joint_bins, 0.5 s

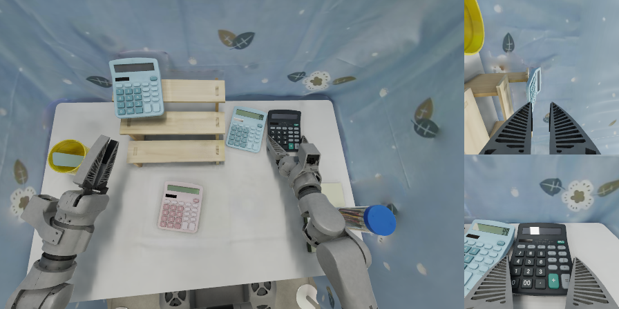R joints -58 -11 -5 -99 18 -34 -14, 622 -258 24, 83 -6 -55, -7 -100 0, 116. L joints 71 18 -10 -94 -100 28 -24, 562 240 205, 93 -35 10, -11 -1 99, 33. Camera 393 -4 663, 27 -9 -96, -7 -99 8

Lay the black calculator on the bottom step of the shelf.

118 125 132 118 129 127 130 233 157 134 105 109 117 141 124 72
